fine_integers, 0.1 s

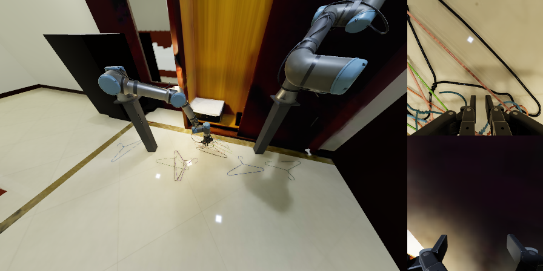R 149 -709 1064, 86 14 -49, 12 -99 -8, 87. L 43 -19 48, -1 -1 -100, -41 91 -1, 18. Camera -891 -8 1075, 73 2 -68, 3 -100 0
14939,-70938,106400,-25983,-899,-15149,8747,4343,-1948,4844,6631,-30532,158,1773

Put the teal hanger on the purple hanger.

14940,-70939,106401,-25983,-898,-15149,8750,6610,-3666,5246,6766,-30694,86,1790
